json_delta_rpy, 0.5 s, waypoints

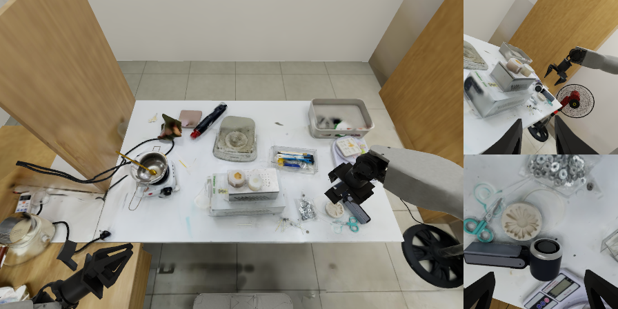R 472 -323 135, 4 -4 -100, 83 55 2, 81. L 262 315 250, 60 -80 7, -64 -42 64, 29. Base. Head 0 58. Camera 160 59 856, 53 0 -85, -1 -100 0

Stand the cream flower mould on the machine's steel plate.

{"right": {"position": {"x": -13.0, "y": -2.3, "z": -19.1}, "rotation": {"roll": -0.4, "pitch": -0.1, "yaw": 2.6}, "grip": 0.96}, "left": {"position": {"x": 0.1, "y": 0.0, "z": 0.1}, "rotation": {"roll": 0.0, "pitch": -0.1, "yaw": 0.0}, "grip": 0.33}}
